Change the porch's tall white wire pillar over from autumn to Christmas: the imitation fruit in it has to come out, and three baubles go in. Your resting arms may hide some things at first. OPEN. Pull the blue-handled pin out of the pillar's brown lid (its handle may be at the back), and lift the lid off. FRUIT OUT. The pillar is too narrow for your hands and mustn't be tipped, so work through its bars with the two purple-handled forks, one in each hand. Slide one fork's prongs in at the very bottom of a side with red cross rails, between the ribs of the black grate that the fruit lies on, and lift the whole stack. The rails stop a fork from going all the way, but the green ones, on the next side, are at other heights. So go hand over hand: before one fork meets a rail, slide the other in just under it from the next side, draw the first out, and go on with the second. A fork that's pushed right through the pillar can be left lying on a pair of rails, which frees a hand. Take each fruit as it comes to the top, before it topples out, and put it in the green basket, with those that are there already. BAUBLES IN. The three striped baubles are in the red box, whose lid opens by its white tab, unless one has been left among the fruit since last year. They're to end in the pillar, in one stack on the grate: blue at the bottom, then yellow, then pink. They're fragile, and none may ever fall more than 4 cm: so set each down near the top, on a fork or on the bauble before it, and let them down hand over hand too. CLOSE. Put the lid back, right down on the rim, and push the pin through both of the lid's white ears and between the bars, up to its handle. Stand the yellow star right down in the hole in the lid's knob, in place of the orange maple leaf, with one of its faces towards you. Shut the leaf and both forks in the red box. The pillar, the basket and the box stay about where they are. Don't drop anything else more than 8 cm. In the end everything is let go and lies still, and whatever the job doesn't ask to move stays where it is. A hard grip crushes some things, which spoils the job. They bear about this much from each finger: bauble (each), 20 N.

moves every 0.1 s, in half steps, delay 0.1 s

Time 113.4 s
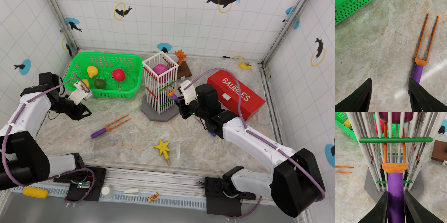C559 R515663359445552565576499565017 L417680357531588535578497438041

L531504459521532484500
L532498468522530486500
L532498473519526486500
L530498472518522487500
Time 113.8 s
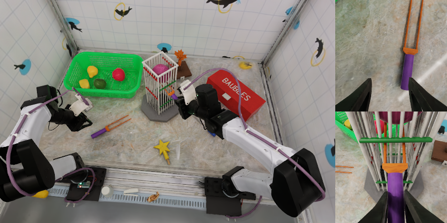C559 R515663359445552565576499565017 L418686348539585534569497428041

L528496477516520488500
L526492481516518488500
L525490484513516487500
L525490487513512487500
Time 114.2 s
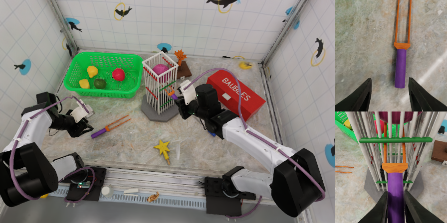C559 R515663359445552565576499565017 L419689344543584534563499423041

L525488487511512488500
L526490486511512488500
L523488488510510486500
L522486491510508486500
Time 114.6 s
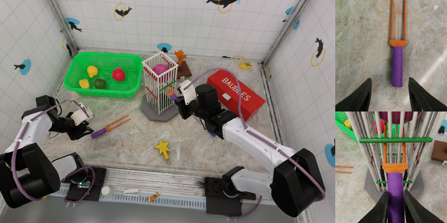C559 R515663359445552565576499565017 L420691342544583533560500420041

L523482495509506487500
L524480497509504487500
L524480497507504489500
L524480497506504487500
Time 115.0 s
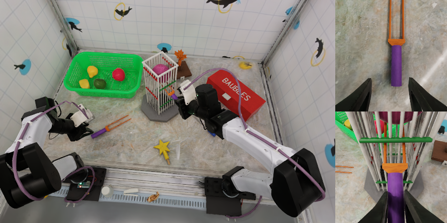C559 R515663359445552565576499565017 L420691342545583534559501419041

L524480497506504487500
L521484496504504488500
L517488494502502492500
L514494491499502494500
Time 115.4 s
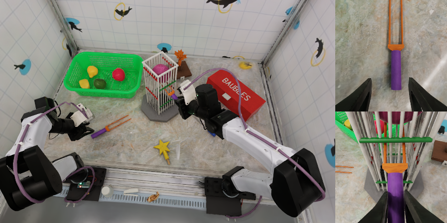C559 R515663359445552565576499565017 L421689342548580536558502419041

L507498493
L504500495
hold
hold
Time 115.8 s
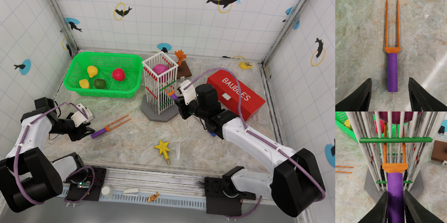C559 R515663359445552565576499565017 L422689342550579536558501418041

hold
hold
L499520517506496501500
L501538535512492504500
L498536534512494504500
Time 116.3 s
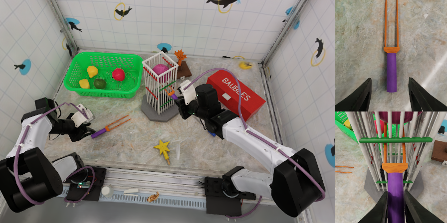C559 R515663359445552565576499565017 L422689341550579536558500418041

L501538535510494505500
L499534536510494505500
L501532528510496505500
L497530525508496505500
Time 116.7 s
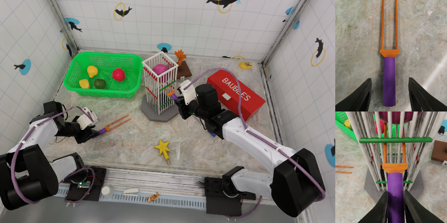C559 R515663359445552565576499565017 L426697342551578535558499418041

L494524528509496506500
L496524524509496506500
L496520519506496506500
L496518517504498507500
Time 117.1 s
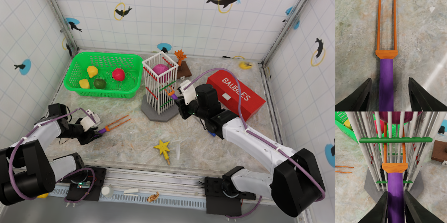C559 R515663359445552565576499565017 L427701342552578535557499418041

L495516515503498505500
L496518509501498506500
L495520508501498506500
L495516508501498506500
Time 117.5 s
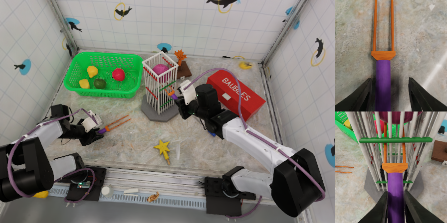C559 R515663359445552565576499565017 L428703342553578534557497418041

L490512511503496505500
L490508514504496507500
L490508514504496507500
L490508514504496507500
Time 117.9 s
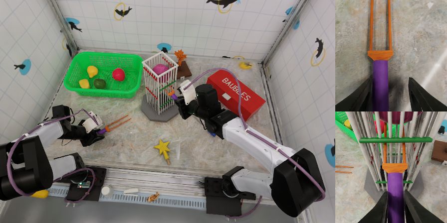C559 R515663359445552565576499565017 L429704341553578533556496418041

L490508514504496507500
L490506511504498507500
L492504510503498505500
L494502506
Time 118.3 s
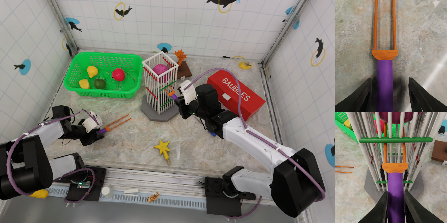C559 R515663359445552565576499565017 L428704343551579535557499418041

hold
hold
hold
hold
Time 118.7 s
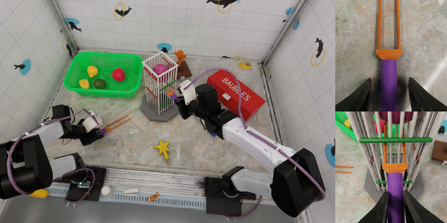C559 R515663359445552565576499565017 L427704343550579535558500418041

R510512489486500490490 L502500499500500500460
R517524478473500479490 L502500499500500500460
R517518475468500475490 L502500499500500500482
R517506478468500475490 L501500497500500500484
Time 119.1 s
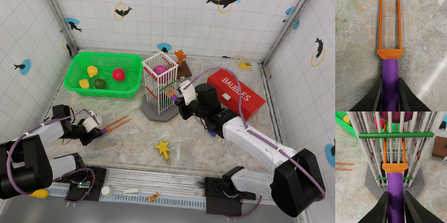C559 R515663358446555564576500565017 L427704343550579535558500418017

R516508480470500474490 L501500497500500500484
R518516479467502474490 L501500497500500500484
R516516480467502474490
R514512482470500474490
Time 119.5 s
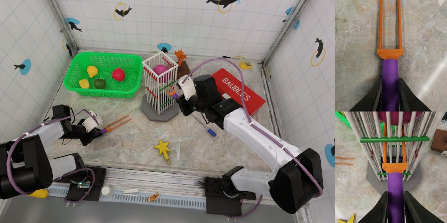C559 R516659357451566558577501564017 L427705343550579536558500419017

R505502492475500478490 L504478483488496496490
R496494500480498484490 L508456467477492493490
R496498500485498488490 L517428475481484493490
R499502498490498492490 L524408492489478493490
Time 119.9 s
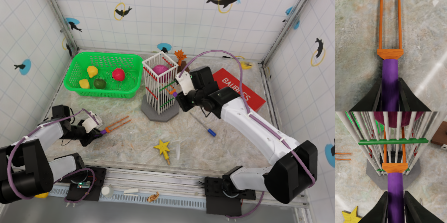C559 R516657358456574552577501564017 L428702341550580534560497420017

R501504494493498493490 L525420498491478494490
R501504494496498493490 L528424499494478494490
R501504494496498493490 L532424501499476494490
R501504494494498494490 L534416509507476496490
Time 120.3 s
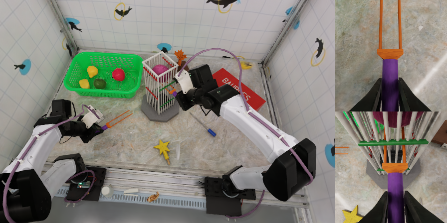C559 R516656358457575551577501564017 L433691341549579537564496424017

R500506496494498494490 L535408514513478494490
R501506497 L532406518513480494490
R502508496 L531408519516482495490
R502506496 L532412520517486494490
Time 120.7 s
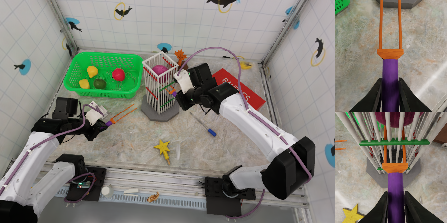C559 R516656358458576549577501564017 L440680340549576543567499426017

R502506496 L529420520517488494490
R502504499 L521430522517488494490
L519434526517490494490
L519436526517494494490
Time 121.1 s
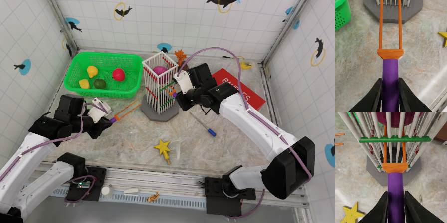C559 R516657358458577548576501565017 L445673340550574545567500426017

L521434529517496494490
L520438532516498495490
L520442535514498496490
L518450536512500497490
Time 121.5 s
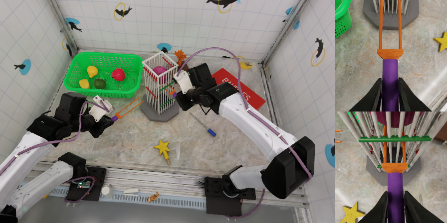C559 R516657358458577548576501565017 L448669340551572547567501426018

L518452536512500497490
L520450535512502497490
L520448535514502496490
L516450533514500496490
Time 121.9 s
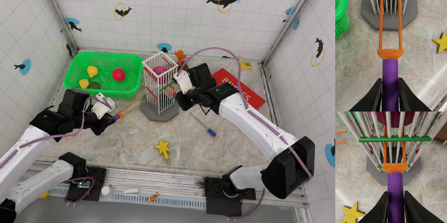C559 R516657358458577548576501565017 L450668341551574544566500425018

L511454529516500495490
L510456527516500495490
L509458525516498495490
L509458525516498495490
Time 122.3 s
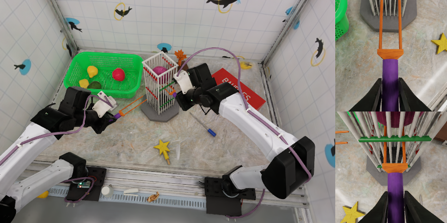C559 R516657358458577548576501565017 L451668342551575543566499424018

L509458525516498495490
L506464525514498496490
L506474520511498495490
L503488512506500499490
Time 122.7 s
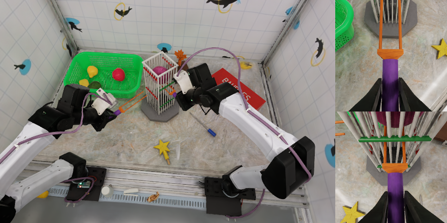C559 R516657358458577548576501565017 L451663344552571547566502425018

L501494506
L500498504
hold
hold
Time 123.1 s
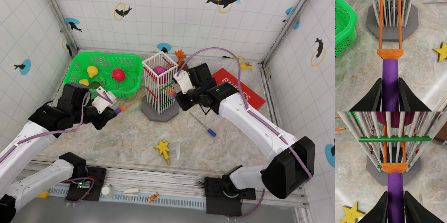C559 R516657358458577548576501565017 L452662345552570548566503425018

hold
hold
L508500509497502502490
L516500518492504505490
L515502517493502504490
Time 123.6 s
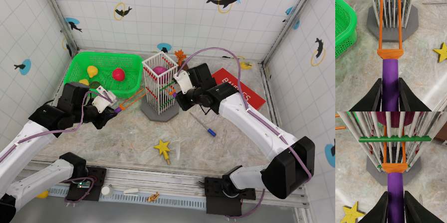C559 R516657358458577548576501565017 L452662346552571548566503425018

L516502514493504504490
L514500508495504503490
L514496508
L513498506
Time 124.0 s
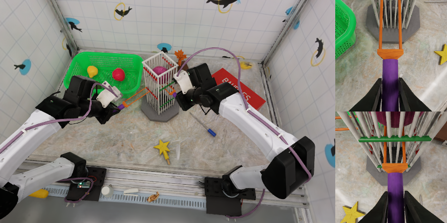C559 R516657358458577548576501565017 L455662349550574544565501424018

L511500503497504502490
L513498506
L513498506496504500490
L512500504496504500490
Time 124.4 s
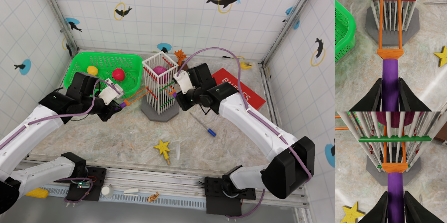C559 R516657358458577548576501565017 L456662351550575543564501423018

L513500506
L510500505
L506500501
L504500500
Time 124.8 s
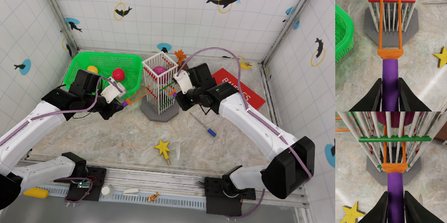C559 R516657358458577548576501565017 L458662352551576541563500423018

L503500498
L503500498
L503500498
hold
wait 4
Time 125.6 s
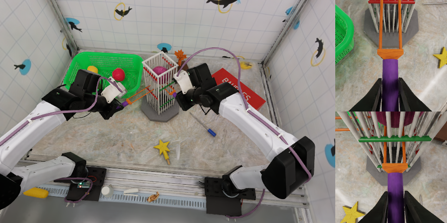C559 R516657358458577548576501565017 L458661352551575542563500422018

hold
L510498508500498500490
L518494517502496499490
L530494529
L534494535504496500490
L536496539
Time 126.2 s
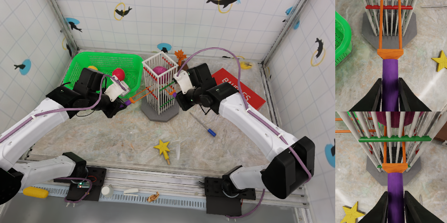C559 R516657358458577548576501565017 L462661354551575541563499422018

L537496540
L539494539
L539494539
L537496536
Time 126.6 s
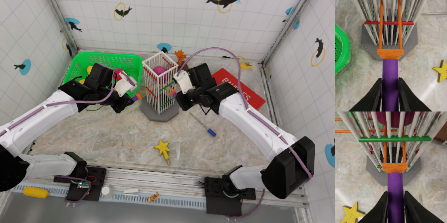C559 R516657358458577548576501565017 L468661359551575541563500422018

L536496534503498498490
R509502487 L521498522503500501490
R517504475496500498490 L509500511
R526504462 L500500504
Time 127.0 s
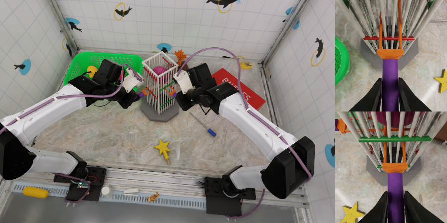C559 R516657358458577548576501565017 L473661363552575541563500422018

R533504451
R539508442
R542510443
R543514445495498496490
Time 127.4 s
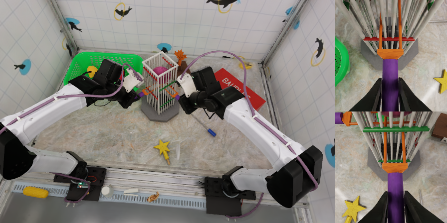C559 R519656353458577549576500564017 L474661364552575542563500422018

R544516442493498497490
R547518435493496497490
R547518428492496498490
R549520420489494497490 L495494496497500502490
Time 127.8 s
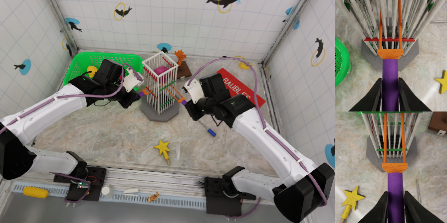C559 R525656346460577550577499564017 L474661364551575542563500422018

R551520416489494497490 L492486491493500504490
R553518422493498500490 L492474491493502504490
R550516429494500501490 L490474488492502505490
R536518444494500501490 L488490484490502506490
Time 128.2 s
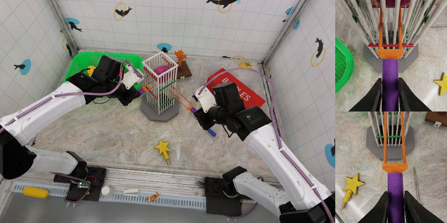C559 R533655337460576551578498563017 L474656365552573544563501423018

R516508462499502506490 L487494482488500507490
R500498474505504508490 L487492482488500507490
R492498484503502508490 L490488488490500506490
R491500494 L491488489492502505490
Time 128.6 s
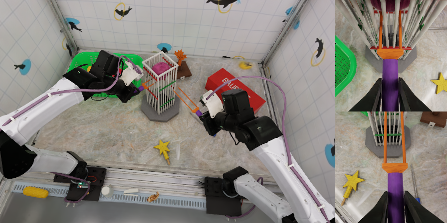C559 R536653333459573555579498562017 L474651365552574543563501423018

R490506504497500502490 L491496489492500505490
R491502508 L491500489492500505490
R488498510497498499490 L492500491493500504490
R486492511 L493498493495502503490
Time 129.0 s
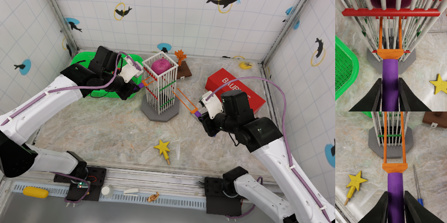C559 R535653333458573554578499562017 L474648365552573544563501423018

R489486509 L492502491493502504490
R494484506 L492506491493500504490
R498486504 L491510489492500505490
R498484504505502504490 L491514489492500505490
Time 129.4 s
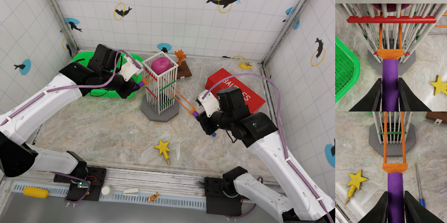C559 R534654334459576551578500563017 L475646366553572545563501423018

R498484504505500504490 L491512489492502505490
R497484502505500504490 L491512489493502504490
R497486502 L492510491493500504490
R499490503 L496506493
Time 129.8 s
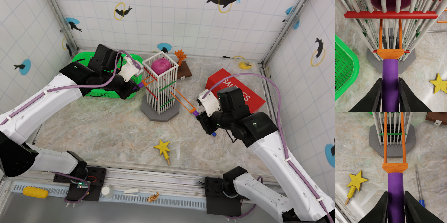C559 R534654334459575551577499563017 L474647365552574543563501423018

R499492503 L497504495
R498492501
R500494500
hold
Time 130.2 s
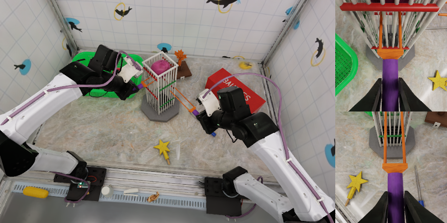C559 R534653334458574552578499563017 L474648364551575542563500423018

hold
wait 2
R492496510
R485492521496500498490
R487492520
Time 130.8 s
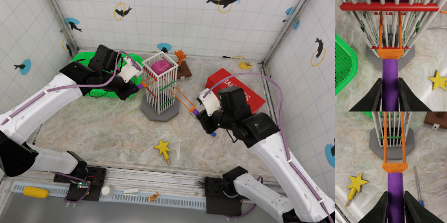C559 R534651335458573553578499563017 L474648364551575542563500423018

R483496522
R486508518492498495490
R490508514493498497490
R490502514
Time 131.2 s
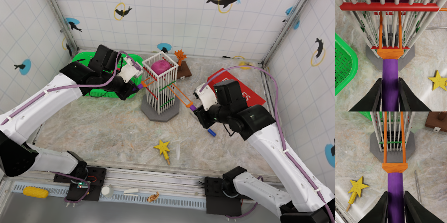C559 R531650338458575552577500563017 L474648364551575542563500423018

R490504511496498498490
R491504513495498496490
R490504514495498496490
R490506514495498496490
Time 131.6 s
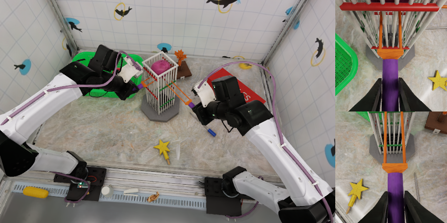C559 R530649340458575551577500563017 L474648364551575542563500423018

R490508511495498496490
R493510507495498496490
R495510503
R497510502
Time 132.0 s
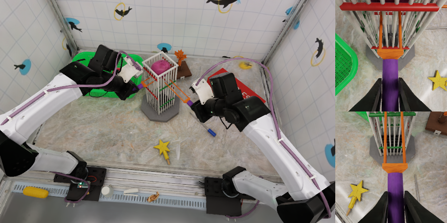C559 R529649342458576550577500564017 L474648364551575542563500423018

R498510501
R498510501
R497510499
R497510499
R499506498
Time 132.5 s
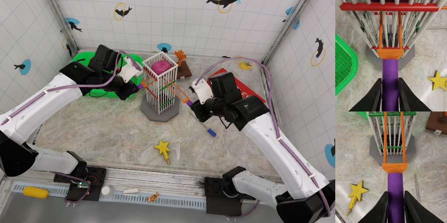C559 R528649342458576550577501564017 L474648364551575542563500423018

R502504499
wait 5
R495502510504500502490
R485502521508502505490
R476504534508502505490
R472506541
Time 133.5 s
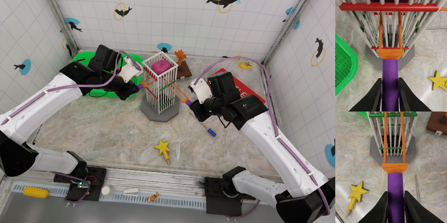C559 R527649344458576550577500564017 L474648364551575542563500423018

R467508545501502502490
R463502547
R460488549505502504490
R461482551506502506490
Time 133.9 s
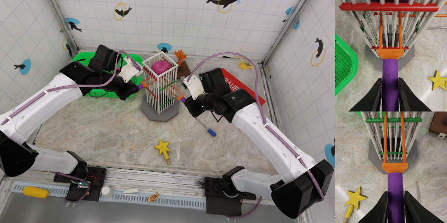C559 R523652349459577548576500565017 L474648364551575542563500423018

R463484547506502506490
R464488544506502506490
R475492528505502504490 L489502490498502501490
R485494517 L479502478497504502490
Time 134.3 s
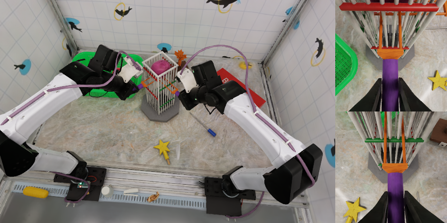C559 R518652355458577549576500565017 L474648364551575542563500423018

R494492509 L467504466
R494492506 L457504458498504504490
R494492506 L448512450496504505490
R494492506 L445518447493504507490
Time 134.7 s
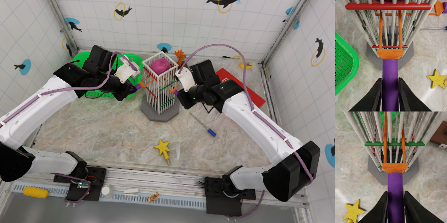C559 R517652357458576549576500565017 L471646362553573543563501422018

R494492506 L444526445491504508490
R496494505 L445528442489506509490
R498496504 L440530434489506509490
L434530428486508509490
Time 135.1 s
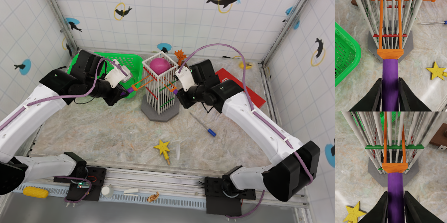C559 R516651357457575550576500565017 L464645356553573543562501422018

L431530423488508507490
L431530423488508507490
L433534431493502504490
L435536442498494501490
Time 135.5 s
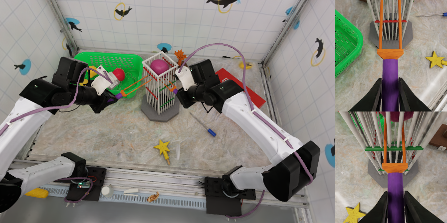C559 R516651357457575551577500564017 L454645349553572545562502422018

L455550458503488498490
L473558472507486496490
L496560486503490498490
L505546504503490498490
